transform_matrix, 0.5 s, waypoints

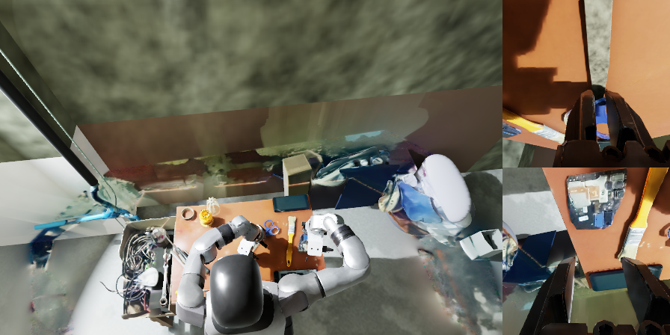R 252 -262 100, 25 -4 -97, 20 98 1, 38. L 286 -88 12, 25 -27 -93, 73 69 0, 10. Camera -158 -28 1165, 56 -3 -83, -10 -100 -2
right matrix: -0.948 0.198 0.248 0.252 0.193 0.980 -0.044 -0.262 -0.252 0.006 -0.968 0.100; gripper: 0.038
left matrix: -0.642 0.725 0.249 0.286 0.674 0.689 -0.268 -0.088 -0.366 -0.004 -0.931 0.012; gripper: 0.010

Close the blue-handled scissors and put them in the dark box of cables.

right matrix: -0.949 0.195 0.247 0.252 0.190 0.981 -0.044 -0.262 -0.251 0.005 -0.968 0.101; gripper: 0.039
left matrix: -0.646 0.724 0.243 0.284 0.676 0.690 -0.258 -0.084 -0.354 -0.002 -0.935 0.059; gripper: 0.000
